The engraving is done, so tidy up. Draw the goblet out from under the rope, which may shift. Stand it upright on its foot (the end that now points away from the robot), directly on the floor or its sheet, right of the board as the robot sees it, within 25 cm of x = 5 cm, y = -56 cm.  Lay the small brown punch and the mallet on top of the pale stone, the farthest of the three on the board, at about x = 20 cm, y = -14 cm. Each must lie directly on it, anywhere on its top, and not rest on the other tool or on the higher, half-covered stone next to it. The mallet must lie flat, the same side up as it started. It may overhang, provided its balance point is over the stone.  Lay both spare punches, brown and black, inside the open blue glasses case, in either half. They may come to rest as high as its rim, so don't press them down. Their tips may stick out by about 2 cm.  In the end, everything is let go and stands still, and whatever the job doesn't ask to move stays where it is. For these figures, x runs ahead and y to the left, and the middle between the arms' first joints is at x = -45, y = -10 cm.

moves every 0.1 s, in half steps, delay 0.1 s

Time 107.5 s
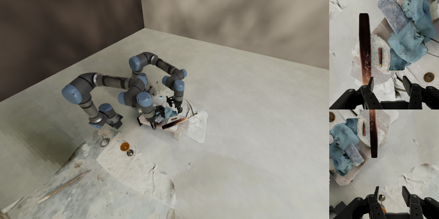C553 R482686352508600503533500406053 L532712405504600501467500595067

hold
hold
hold
hold
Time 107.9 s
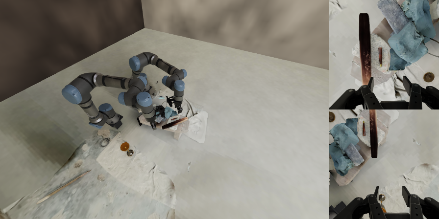C553 R482686352508600503533500406053 L532712405504600501467500595067

hold
hold
hold
hold
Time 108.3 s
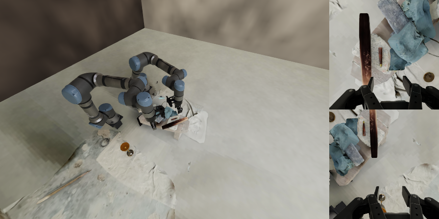C553 R482686352508600503533500406053 L532712405504600501467500595067

hold
hold
hold
hold
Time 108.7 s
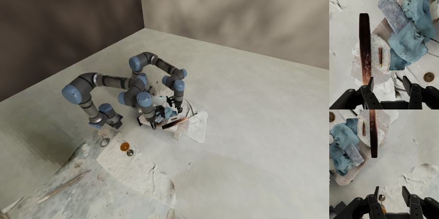C553 R482686352508600503533500406053 L532711405504600501467500595067

done
